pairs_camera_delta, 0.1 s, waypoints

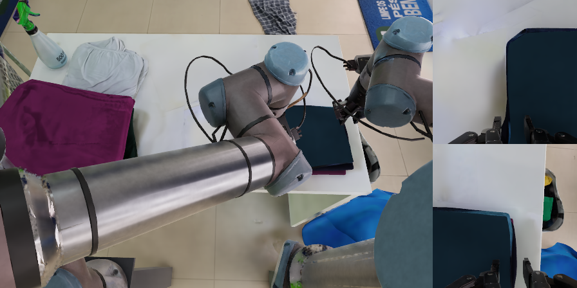R 378 -70 742, 10 41 91, 99 -7 -8, 32. L 98 -13 721, -7 41 91, 100 0 8, 31. Camera 749, -2 -41 -91

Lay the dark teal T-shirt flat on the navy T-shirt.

R: position x=+4 y=-14 z=-30 rotation rx=+0.1 ry=+0.2 rz=+0.5 grip=-1 | L: position x=-5 y=-14 z=-31 rotation rx=+0.1 ry=+0.2 rz=+0.1 grip=+1
